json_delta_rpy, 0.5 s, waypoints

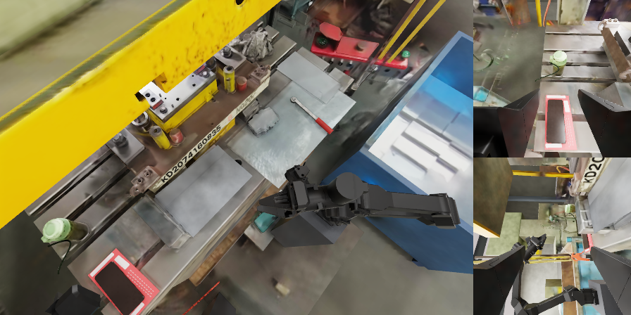R 173 -131 242, 65 76 -3, -2 -2 -100, 84. L 350 314 284, 75 1 -66, 1 -100 0, 49. Camera 150 -13 821, 25 -27 -93, -74 -67 0

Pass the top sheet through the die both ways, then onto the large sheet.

{"right": {"position": {"x": -1.8, "y": -1.2, "z": -1.3}, "rotation": {"roll": 0.6, "pitch": -0.6, "yaw": 0.4}, "grip": 1.00}, "left": {"position": {"x": 0.1, "y": 0.0, "z": 0.0}, "rotation": {"roll": 0.0, "pitch": -0.1, "yaw": 0.0}, "grip": 0.59}}
